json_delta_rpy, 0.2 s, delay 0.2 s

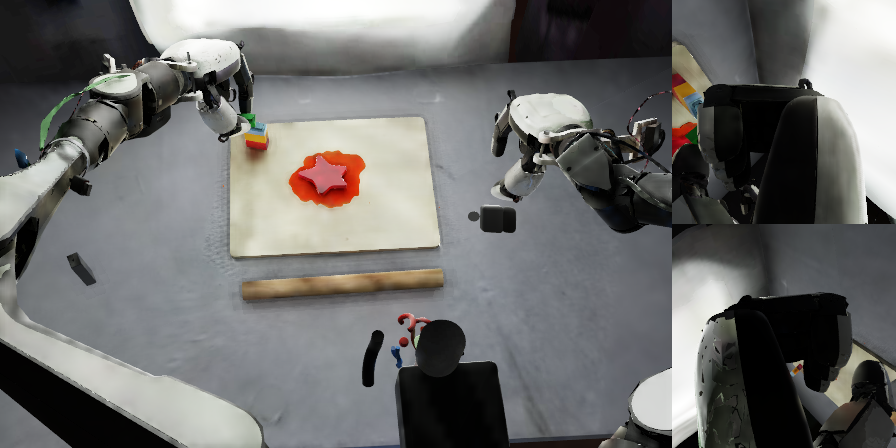R 434 -172 90, 9 74 -67, -99 14 1, 45, tips 43 107 70, 44 38 76, 27 74 5, 42 71 -8, 54 69 -23. L 529 180 104, -19 -38 -90, 98 -16 -13, 12, tips 4 -85 78, 2 -44 79, 20 -69 19, 39 -66 14, 58 -65 9. Camera -102 93 1013, 45 -3 -89, -7 -100 0

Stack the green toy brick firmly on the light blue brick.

{"right": {"grip": 0.52}, "left": {"position": {"x": 3.7, "y": -4.2, "z": -0.9}, "rotation": {"roll": -0.1, "pitch": -0.8, "yaw": -2.6}, "grip": 0.00}}
